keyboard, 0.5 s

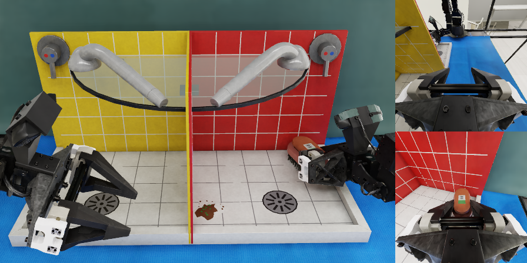R 239 448 646, -32 28 90, 94 1 33, 44. L -94 342 364, 94 35 1, 1 1 -100, 62. Camera 508, 0 52 85, 100 0 0

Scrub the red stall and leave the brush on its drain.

R> a54 r2 w2 q7 x44
